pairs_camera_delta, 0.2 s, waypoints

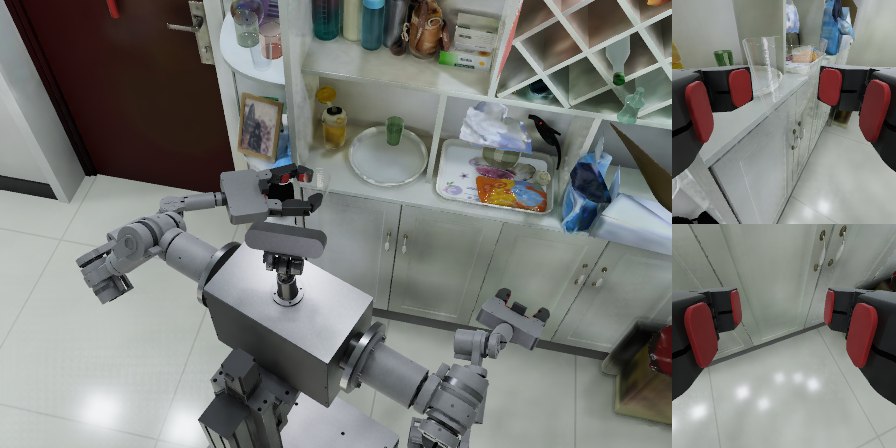R 591 255 2086, 43 -12 90, 83 45 -33, 106. L -65 -115 2082, 94 -13 31, 29 80 -52, 53. Base. Head 22 28. Camera 1315, 0 -59 -81

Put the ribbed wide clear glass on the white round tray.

R: position x=+0 y=+0 z=+0 rotation rx=+0.1 ry=+0.0 rz=+0.0 | L: position x=+51 y=-8 z=+23 rotation rx=-0.2 ry=-0.9 rz=-1.5 grip=-11 | base forward=+0 left=+0 turn_left=+0.0 | head pan=-0.1 tilt=-0.1
